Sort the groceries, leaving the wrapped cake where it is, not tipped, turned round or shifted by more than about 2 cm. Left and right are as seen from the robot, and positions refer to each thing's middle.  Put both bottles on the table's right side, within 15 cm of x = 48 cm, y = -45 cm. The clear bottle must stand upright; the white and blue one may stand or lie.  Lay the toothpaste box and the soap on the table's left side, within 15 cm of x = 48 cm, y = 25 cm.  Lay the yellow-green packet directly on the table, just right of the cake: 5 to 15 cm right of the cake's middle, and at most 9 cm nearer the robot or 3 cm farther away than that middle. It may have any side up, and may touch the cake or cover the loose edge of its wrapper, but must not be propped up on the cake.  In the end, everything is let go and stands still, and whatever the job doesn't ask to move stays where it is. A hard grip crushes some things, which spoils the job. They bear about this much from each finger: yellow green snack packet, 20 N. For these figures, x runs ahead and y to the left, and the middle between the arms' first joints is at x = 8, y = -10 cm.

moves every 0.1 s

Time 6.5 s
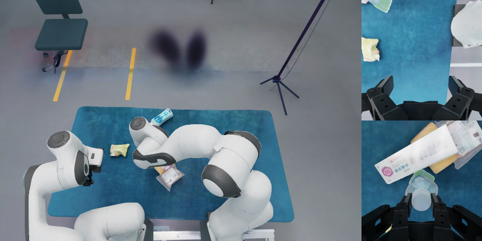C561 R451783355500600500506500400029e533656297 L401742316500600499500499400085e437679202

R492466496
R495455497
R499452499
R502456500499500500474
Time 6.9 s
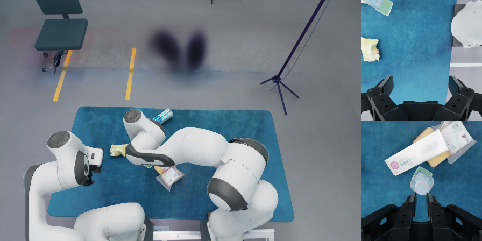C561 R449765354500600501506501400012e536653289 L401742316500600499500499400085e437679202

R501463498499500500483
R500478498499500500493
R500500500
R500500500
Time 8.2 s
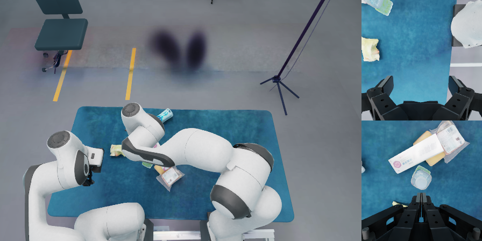C561 R449757354500600500506500400002e537652285 L401742316500600499500499400085e437679202

R500513500501500500540
R500522501500500500540
R500526501500500500540
R499526502501500500540
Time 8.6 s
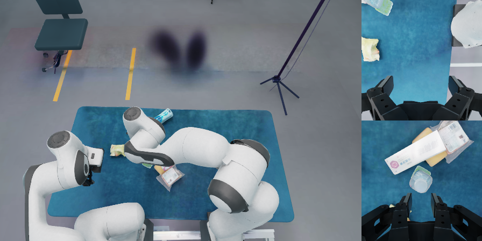C561 R449765354500600500507500400035e536653289 L401742316500600499500499400085e437679202

R500525501501501499531
R500525500500501499522
R499525501500500500513
R500525502
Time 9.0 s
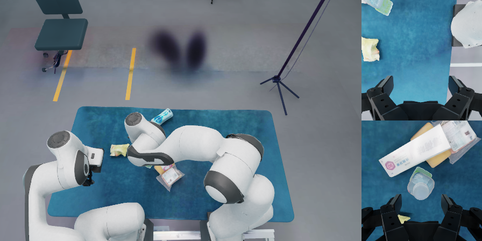C561 R449776354500600499506499400062e534655295 L401742316500600499500499400085e437679202

R500525501
R500519501
R500514501
R501506501501500500460
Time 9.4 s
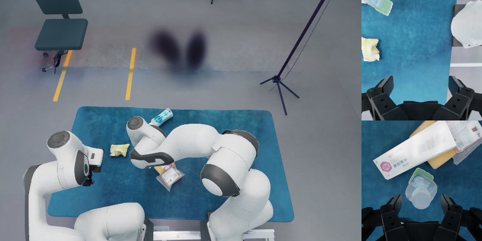C561 R449783354500600500506500400060e532657299 L401742316500600499500499400085e437679202

R500503500501500500460
R500501500501500499460
R501501500501500499460
R501501501500500500460
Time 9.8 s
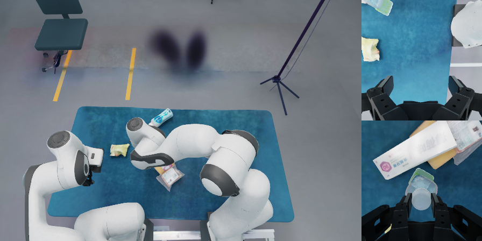C561 R449784354500600500506500400029e532657299 L401742316500600499500499400085e437679202

R501500501500500500470
R500500500500500500471
R500500500500500500471
R498496499500500500471
R496491499
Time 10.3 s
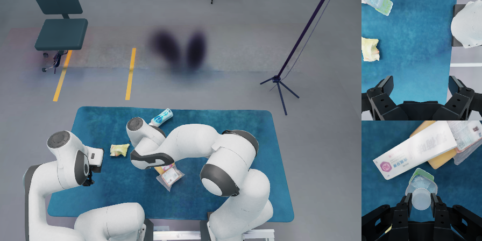C561 R448783354500600500507500400029e532657299 L401742316500600499500499400085e437679202

R493478498
R491466497
R495454497
R499451498
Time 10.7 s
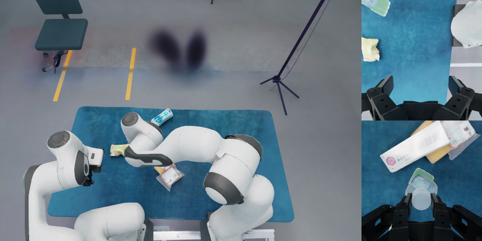C561 R446770353500600501506501400029e534655293 L401742316500600499500499400085e437679202

R501455500
R500461500
R499475499
R500484499
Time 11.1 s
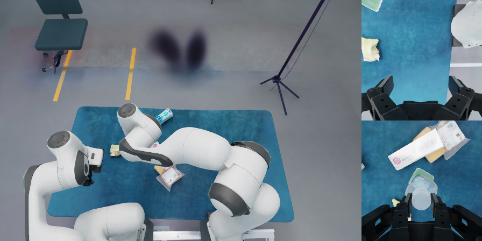C561 R446756353500600501506500400029e537652287 L401742316500600499500499400085e437679202

R500493499
R500497499
R500497499
R500497499
R500497499
R500497499
R500498499
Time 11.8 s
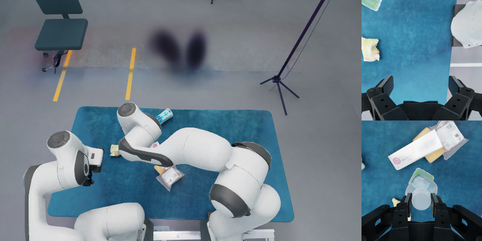C561 R446755353500600500506500400029e537652286 L401742316500600499500499400085e437679202

hold
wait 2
R506500500 L504503503500502499500
R513501500 L509506506500504499500
R525501499 L518511513500507498500
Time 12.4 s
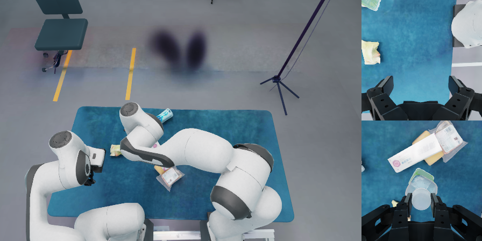C561 R450755353501600500506500400029e538651283 L403744318501600499496499400085e435678203

R532502498 L523514518500510497500
R535502498 L526516520499511497500
R534502498 L525516519499510497500
R532501499 L525515518499510497500
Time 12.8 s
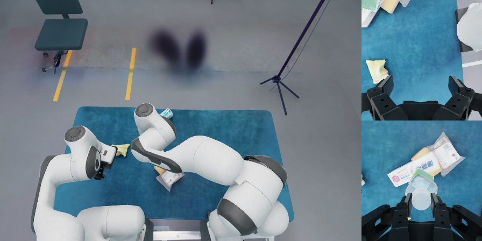C561 R464756353501600500506500400029e543650274 L413751325505600498480499402085e427672209

R533500499 L525515518499511497500
R534500499 L525515518499511497500
R534500498 L525515519499510497500
R533501498 L525515519499510497500
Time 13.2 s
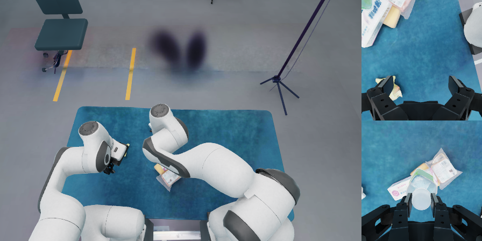C561 R478756352501600500506500400029e547649265 L423757332508600496464499407085e420664219

R533500498 L525515519499510497500
R533500499 L525515519499510497500
R533500499 L524515519498511497500
R533502498 L524514519498511497500
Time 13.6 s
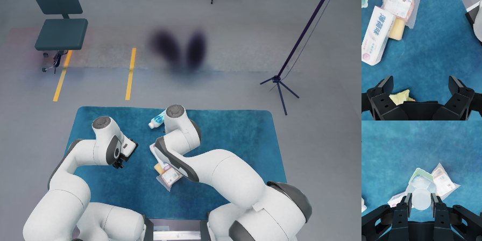C561 R492756352501600500506500400029e550650257 L433764340511599493449499414085e417657233

R533503498 L525515519498510497500
R534504498 L526515518498510497500
R534504499 L525516518498510497500
R533505499 L525515519498510497500
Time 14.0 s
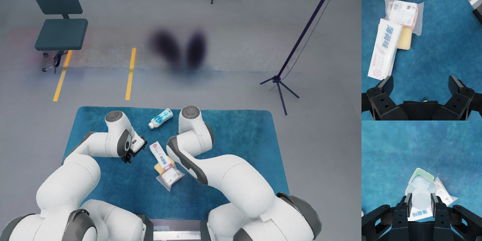C561 R506757352500600500506500400029e553651251 L443770347513599489436500423085e418651251

R533505499 L525515519498511497500
R533506499 L525515519497511497500
R534506499 L525516519497510498500
R533507499 L525516519497510498500
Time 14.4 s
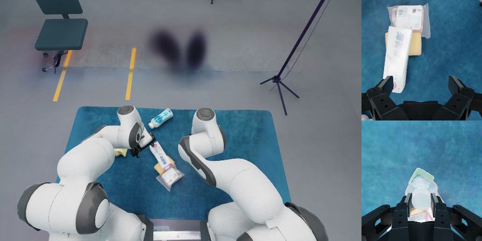C561 R520760351500600500506500400029e555652246 L452777355514598483424500435085e423649268

R533506499 L526515518498510498500
R533506500 L522515516498509498500
R534506500 L519516514498508498500
R534507499 L516516511498506498500
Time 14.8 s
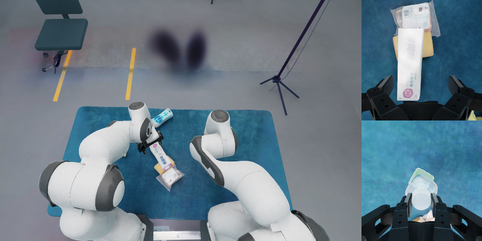C561 R534763351500600500506500400029e556653243 L460783361514597479416500445085e431650281

R533507499 L514516510498504499500
R533506499 L511515507499503499500
R533506499 L509515506499503499500
R533506499 L507513503
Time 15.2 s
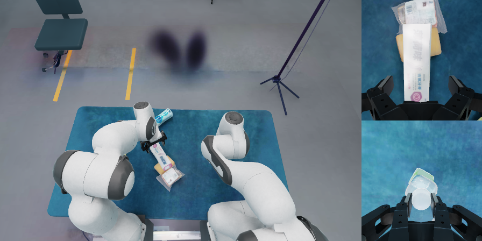C561 R548765351500600500506500400029e556654242 L463789363513596477414500450085e436652288

R533507499 L506512503499501500500
R533507499 L505511502
R534507499 L504511501
R532511500 L503509501
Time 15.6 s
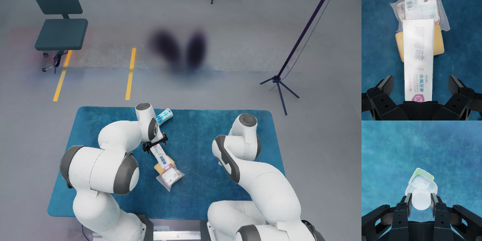C561 R562768350500600500506500400029e555653244 L464793364513596477413500450085e439654292

R530515500 L503507500
R521524500 L503504500
R515530501 L502502500
R506527502 L502501500
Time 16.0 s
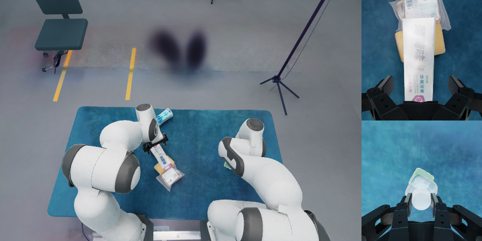C561 R570778350500600500506500400029e556651251 L464794364513596477413500450085e440654293

R503520501 L502501500
R501511501 L502501500
R500509501
R500507501501500500533
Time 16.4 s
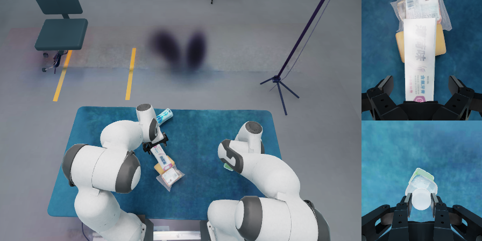C561 R570783351500600500506500400029e556650257 L465795364513596476413500450085e440654293

R500504501501500500533
R500502500500500500533
R500501499500500500525
R500501499500500500516
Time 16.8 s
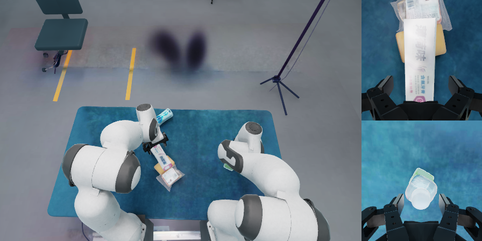C561 R570783351500600501506501400059e556650258 L465795364513596476413500450085e440654293

R500501500500500500507
hold
hold
R500495499
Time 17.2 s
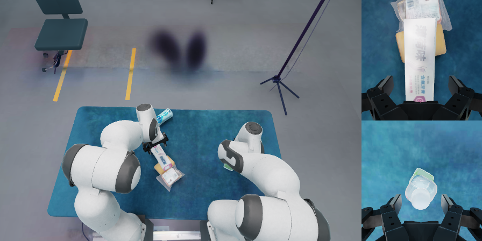C561 R570783351500600501506501400062e556650257 L465795364513596476413500450085e440654293

R500489500
R500476500
R500471500
R499478499
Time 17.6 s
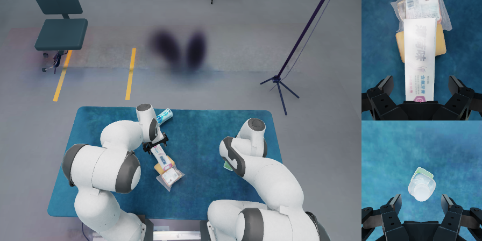C561 R570774351500600501506501400062e556652249 L465795364513596476413500450085e440654293

R499484499
R499487499
R499484500
R499486499
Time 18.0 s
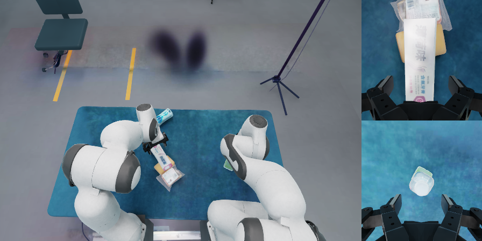C561 R570768351500600501506501400062e555653244 L465795364513596476413500450085e440654293

R499491499
R499494500
R499494500
R499493499
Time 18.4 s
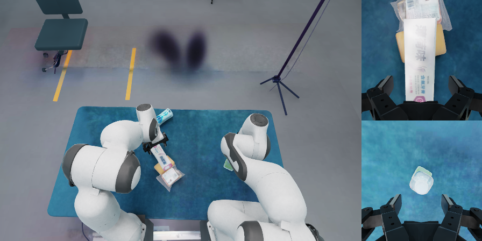C561 R570766351500600501506501400062e555654243 L465795364513596476413500450085e440654293

R499492499
R499491500
R499495500
R498498500
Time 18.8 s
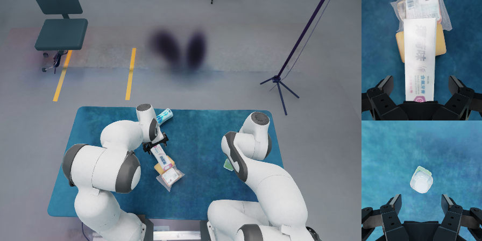C561 R571764351500600501506501400062e555654241 L465795364513596476413500450085e440654293

hold
hold
hold
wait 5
L501505499
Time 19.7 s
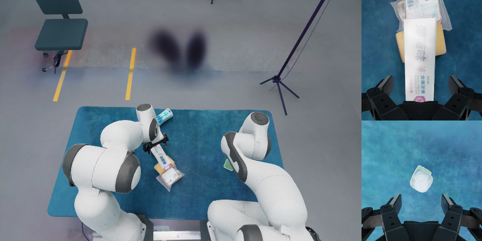C561 R570764351500600501506501400062e555654241 L465795364513596476413500450085e440654294

L503510497
L504519496
L503523496
L501523499
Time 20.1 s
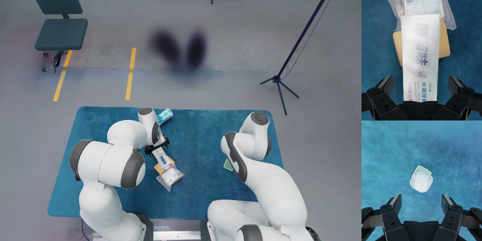C561 R570764351500600501506501400062e555654241 L466802362513596476413499450085e443657298

L500521501
L501515501
L501512500
L501506500501500499460
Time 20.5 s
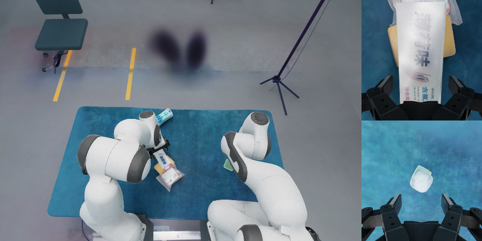C561 R570764351500600501506501400062e555654241 L466809362513596476413500450083e446659302

L500502501501500499460
L499500500500500500460
L499500500500500500460
L500500500500500500460
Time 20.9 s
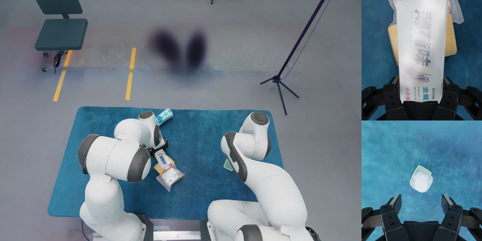C561 R570764351500600501506501400062e555654241 L466809363514596477413501450055e446659302

L499500500500500500460
L500500500500500500460
L500500500500500500460
L500493500
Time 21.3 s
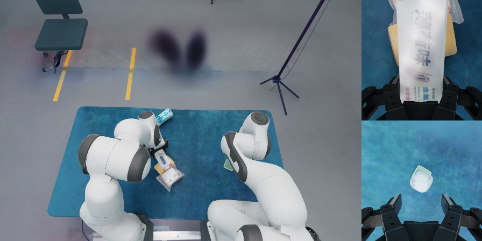C561 R570764351500600501506501400062e555654241 L466809363514596477413501450055e445659302

L500487500
L499471499
L499461499
L499466499
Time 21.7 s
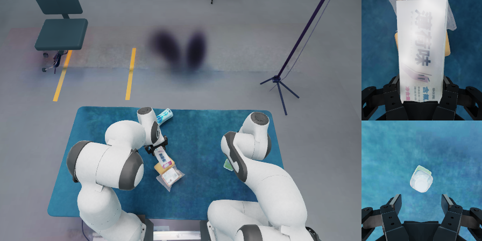C561 R570764351500600501506501400062e555654241 L466797363514596477413501450055e441655295

L500478499
L500494499
hold
hold
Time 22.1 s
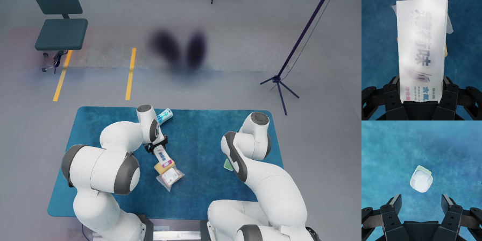C561 R570764351500600501506501400062e555654241 L466794363514596477413501450055e439654292

hold
hold
hold
hold
hold
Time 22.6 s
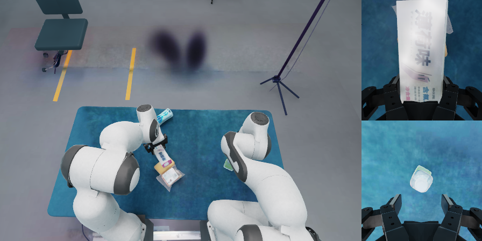C561 R570764351500600501506501400062e555654241 L466794363514596477413501450055e439654292

R495501504500499500523 L493500498501497501490
R490502508500498500523 L487500495501495501490
R480505516500497500520 L475500491502491501490
R475507521500496500511 L469500489503488502490
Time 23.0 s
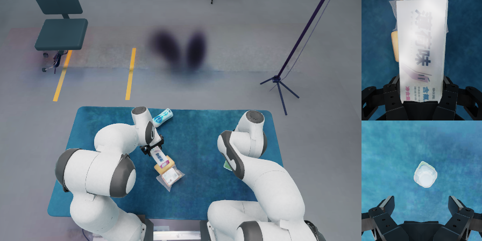C561 R564765354500600501510501401084e556653245 L459794360515597480419500441055e436652289

R472507523500495500500 L465501489504487502490
R473507522500496500500 L467501488503487502490
R473506521500496500500 L467501489503487502490
R472507522499496500500 L467500489503488503490
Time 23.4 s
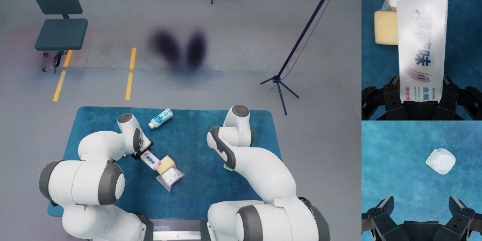C561 R553767362500600501517501402085e556650256 L445794356515598486432500426055e429650281

R472507522500496500500 L468499489503488503490
R473507523500496500500 L467500488503487503490
R473507521500496500500 L466500489503487503490
R473507521500496500500 L466500488502488503490
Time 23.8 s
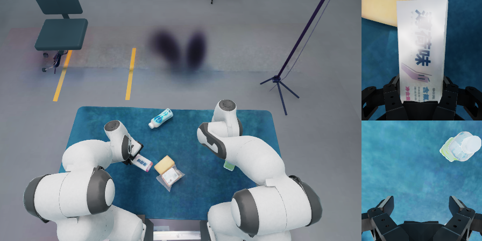C561 R541770371500600501524501403085e554649268 L432794351513599492448500415055e424649274

R473507523500496500500 L468500489502488503490
R473507522500496500500 L467500490502487504490
R473507522500495500500 L467502489502487504490
R472507522500495500500 L467502488502488504490
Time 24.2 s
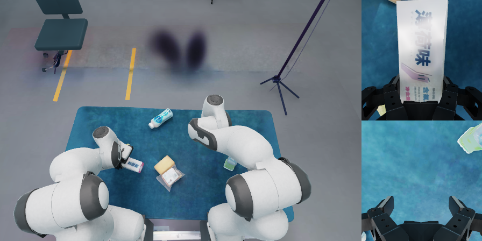C561 R529773379500600501531501405085e552649279 L418794346509600496466500406055e421649268

R473507521500496500500 L467503489502488503490
R473507522500496500500 L467504489502487504490
R473507522500496499500 L467506490501487504490
R473508522500496499500 L468508490501488504490
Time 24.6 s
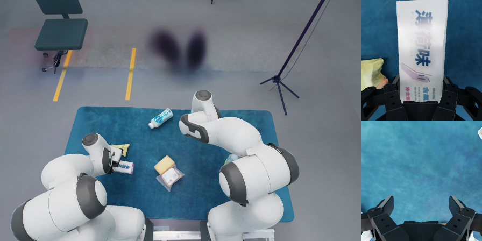C561 R517775387500600501538501407085e548651290 L404796341504600499485500401055e421649266

R473508522500496499500 L470513490501489503490
R474507522500496500500 L470517490501489503490
R474507522500496500500 L479525493500492503490
R473507522499495499500 L485531497500495503490
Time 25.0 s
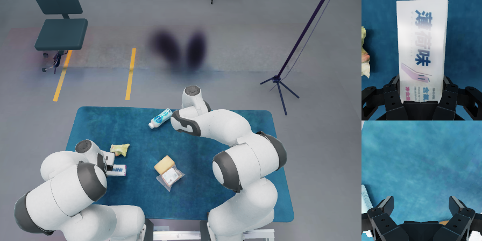C561 R506778395499600501544501410085e544655300 L394804337500600500499500400055e420650275

R473508522499495499500 L494528500
R473507523500496499500 L497522501
R474507522500496499500 L500512502
R473508521500495499500 L499510501
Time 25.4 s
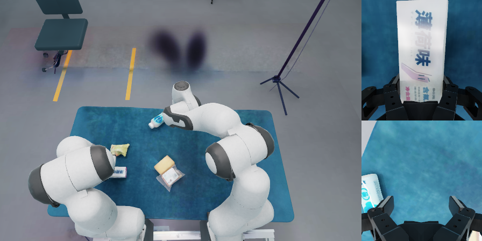C561 R494781403500600501550501413085e540660310 L393812337500600500500500400055e421653290

R472508522500495500500 L499507501500500500530
R474508522500496500500 L498504500500500500530
R475508522500496499500 L499501501501500500530
R473507522500495499500 L499501499500500500522
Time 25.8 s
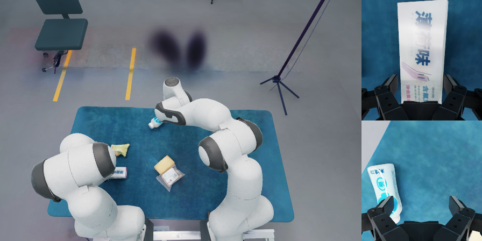C561 R483784412499600501556501417085e535667318 L393813337500600500500500400076e421654293

R472508522500495499500 L499501499500500500514
R474508522500496499500
R476508520500496499500
R477509518500496499500
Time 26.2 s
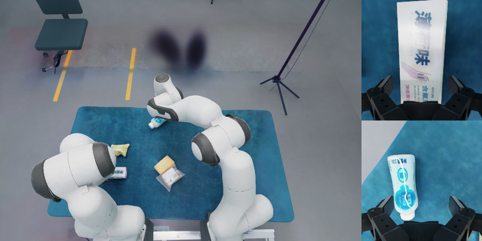C561 R472786419500600501561501421085e530676326 L393813337500600500500500400085e421654293

R482511515500497499500
R485512514500497499500
R489514511
R491513508
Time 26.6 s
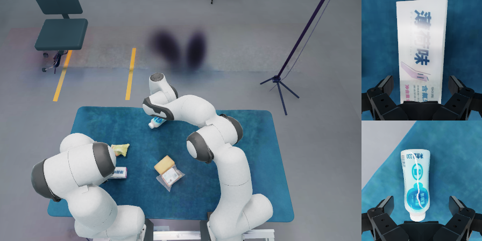C561 R465791424500600500564501423085e526683330 L393813337500600500500500400085e421654293

R496509504
R498508504500499500500
R498508504
R497510503
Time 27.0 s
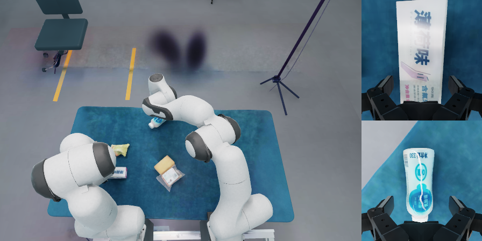C561 R464794425499600500565500424085e526685332 L393813337500600500500500400085e421654293

R498510502
R498508502
R499508502
R499509502
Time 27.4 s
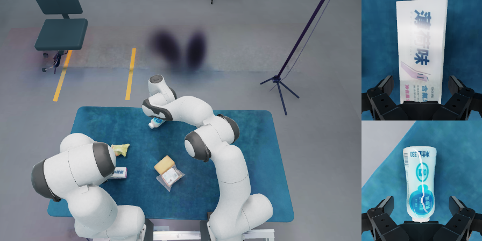C561 R464797425499600500565500424085e525687333 L393813337500600500500500400085e421654293

R500508502
R500505502
R500503501
R500502501
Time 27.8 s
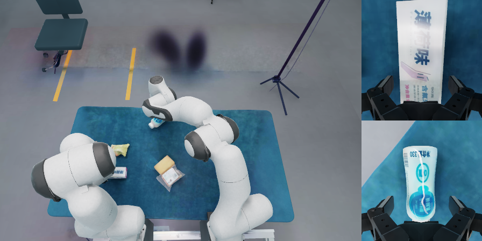C561 R464798425499600500565500424085e525688333 L393813337500600500500500400085e421654293

R500502501
R500502501
R500502501
R500502501
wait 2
